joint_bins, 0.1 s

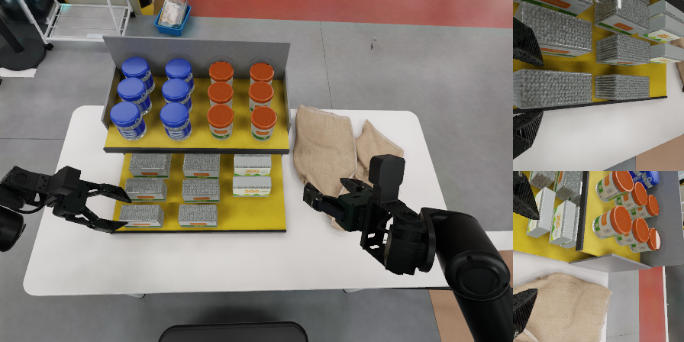R joints -1 -46 -7 -139 -104 59 -54, 435 -198 237, 72 26 -64, 20 -97 -16, 82. L joints -20 55 -24 -81 11 -4 -78, 414 284 74, 0 -69 -72, -100 0 -1, 55. Camera 149 -2 866, 44 -6 -89, -2 -100 6

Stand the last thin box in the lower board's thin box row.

131 126 124 130 131 131 136 222 128 130 129 128 130 128 126 163
